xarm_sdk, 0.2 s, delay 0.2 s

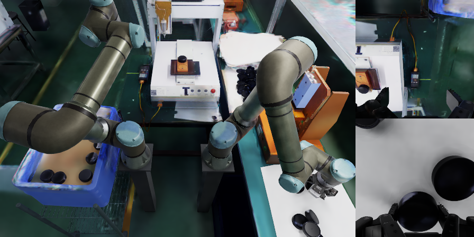R -153 -650 23, 20 -21 -96, 73 68 0, 62. L 377 271 436, 47 1 -88, 0 100 2, 88. Camera -562 -6 998, 64 0 -76, 1 -100 1
right.set_servo_cartesian([-152.7, -650.4, 23.3, 179.9, 16.8, 132.8])
right.set_gripper_position(603)
left.set_servo_cartesian([376.7, 270.7, 435.8, 179.0, 28.3, 179.5])
left.set_gripper_position(850)

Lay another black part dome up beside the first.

right.set_servo_cartesian([-152.9, -650.3, 18.8, 179.9, 16.9, 132.8])
right.set_gripper_position(748)
